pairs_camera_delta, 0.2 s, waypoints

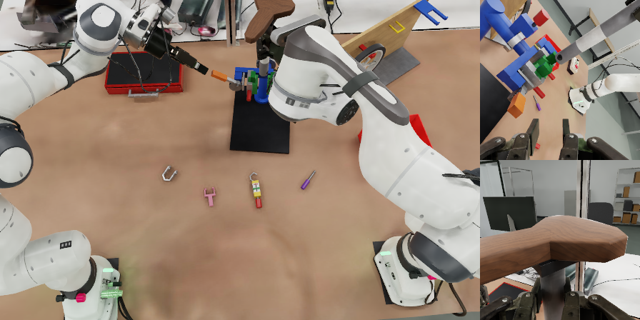R 68 -334 927, -42 -69 59, 90 -40 17, 28. L -109 -263 1048, 84 45 31, 21 25 -94, 31. Camera 1267, -1 -41 -91

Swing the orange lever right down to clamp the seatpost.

R: position x=+0 y=+0 z=+0 rotation rx=+0.0 ry=-0.1 rz=+0.0 grip=-28 | L: position x=+0 y=-4 z=+6 rotation rx=+8.5 ry=+0.1 rz=+4.2 grip=-1
